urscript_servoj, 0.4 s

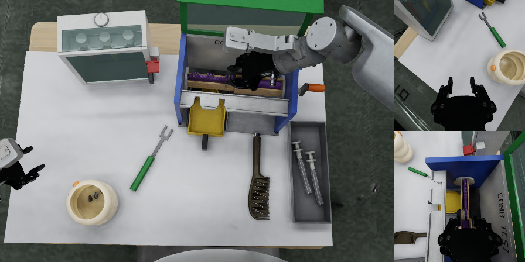R joints 92 34 -110 -77 60 20 45, 492 -41 187, 5 62 -78, 100 -9 -1, 25. L joints 67 60 -57 -113 -26 16 -59, 300 400 168, 45 -44 -78, -81 -58 -14, 39. Camera 176 40 1036, 22 0 -98, 1 -100 0
servoj([1.6105, 0.5892, -1.9210, -1.3427, 1.0554, 0.3514, 0.7908]) # right
rq_move(162) # right
servoj([1.1697, 1.0407, -0.9951, -1.9725, -0.4523, 0.2783, -1.0244]) # left
rq_move(111) # left

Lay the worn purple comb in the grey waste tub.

servoj([1.5857, 0.5680, -1.9228, -1.3288, 1.0513, 0.3422, 0.7699]) # right
rq_move(158) # right
rq_move(107) # left
